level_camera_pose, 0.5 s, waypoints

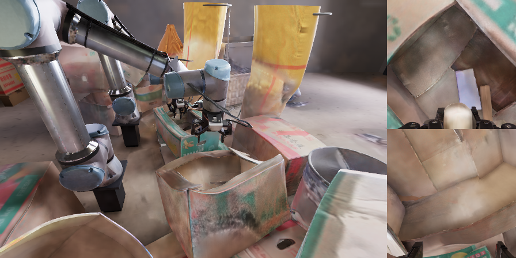R 67 442 619, -1 98 20, -100 -1 0, 88. L -97 576 1076, -3 100 5, 96 4 -27, 34. Camera 803, 0 53 85, 100 0 0
R517611405499598520400499500088 L476644519497600505596504473034

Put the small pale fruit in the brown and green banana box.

L475675530491599515599511488024
